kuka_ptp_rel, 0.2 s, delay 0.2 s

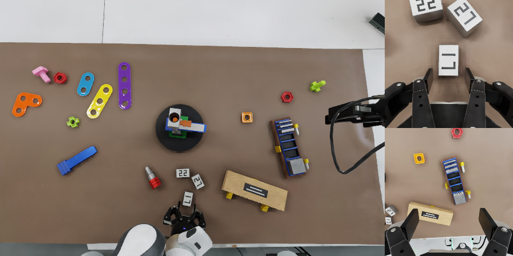R joints 5 -2 0 -96 0 94 10, 544 -358 333, 0 1 -100, -8 -100 -1, 88. L joints -15 -5 -46 -151 45 159 -88, 284 14 20, 42 -8 -90, -18 -98 0, 54. Camera 459 9 765, 16 -2 -99, 0 -100 2

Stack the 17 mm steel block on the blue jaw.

L: PTP_REL {A1 0.15, A2 0.61, A3 0.07, A4 0.16, A5 0.31, A6 0.53, A7 -0.11}
L: GRIP(53.9)
